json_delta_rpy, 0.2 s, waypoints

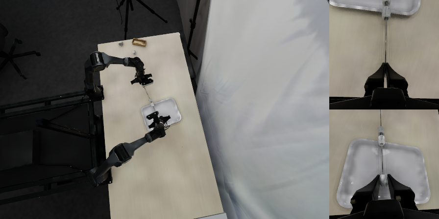R 439 11 46, 1 55 -84, 95 24 17, 20. L 367 291 46, 5 -31 -95, -97 -24 3, 2. Camera 432 -265 1200, 5 28 -96, 98 -18 0

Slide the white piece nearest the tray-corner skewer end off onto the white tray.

{"right": {"position": {"x": 19.0, "y": -2.5, "z": 1.9}, "rotation": {"roll": 0.4, "pitch": 0.8, "yaw": -0.1}, "grip": 0.10}, "left": {"position": {"x": 0.6, "y": -0.3, "z": 0.5}, "rotation": {"roll": 0.0, "pitch": -0.1, "yaw": 0.0}, "grip": 0.00}}
